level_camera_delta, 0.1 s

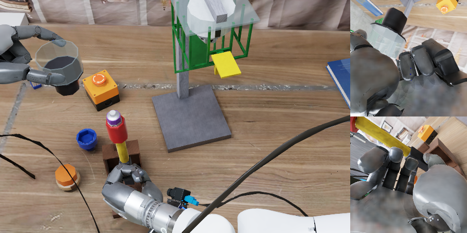R -116 763 444, -10 17 98, 99 8 8, 17, tips -44 -147 236, -46 -177 238, -11 -127 172, 11 -127 167, 23 -134 139. L -213 505 496, 70 71 10, -15 1 99, 69, tips -82 127 220, -84 213 220, -32 148 127, -13 150 125, 2 166 111. Camera 892, -2 80 61, 100 2 0

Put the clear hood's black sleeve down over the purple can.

R500500500500500500483t500500500i500501500m500500500r500500500 L514491492501504501482t500499500i500500500m500500500r500500500
